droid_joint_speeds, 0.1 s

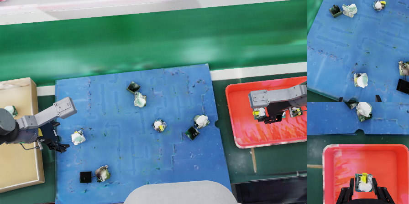R joints 98 79 -124 -98 26 8 58, 344 -317 82, 1 35 -94, 100 -1 0, 36. L joints -92 85 116 -110 -33 28 -48, 336 303 91, 11 -33 -94, -94 -33 0, 69. Camera 93 47 1085, 31 -3 -95, -10 -99 0

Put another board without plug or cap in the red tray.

[-0.06, -0.05, -0.02, 0.20, 0.01, -0.16, 0.00, 1.00, 0.05, -0.05, 0.03, 0.00, -0.04, 0.00, 0.10, 0.00]
